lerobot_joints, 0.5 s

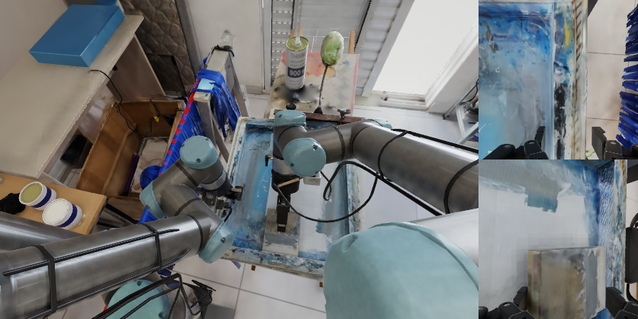R joints 113 -68 108 -99 -80 286, 303 45 40, -54 -4 -84, -84 -6 54, 88. L joints 58 -96 148 -145 -88 -37, 341 236 29, 7 1 -100, -8 100 0, 57. Camera 58 16 775, 49 24 -84, 25 -96 -13
{"right_j1.pos": 113.1, "right_j2.pos": -68.0, "right_j3.pos": 108.3, "right_j4.pos": -98.9, "right_j5.pos": -80.0, "right_j6.pos": 286.2, "right_grip.pos": 100, "left_j1.pos": 57.7, "left_j2.pos": -96.0, "left_j3.pos": 148.0, "left_j4.pos": -145.1, "left_j5.pos": -87.5, "left_j6.pos": -36.5, "left_grip.pos": 65}

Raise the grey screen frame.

{"right_j1.pos": 111.6, "right_j2.pos": -61.9, "right_j3.pos": 97.1, "right_j4.pos": -78.7, "right_j5.pos": -77.5, "right_j6.pos": 282.0, "right_grip.pos": 100, "left_j1.pos": 57.7, "left_j2.pos": -96.0, "left_j3.pos": 148.0, "left_j4.pos": -145.1, "left_j5.pos": -87.5, "left_j6.pos": -36.5, "left_grip.pos": 64}
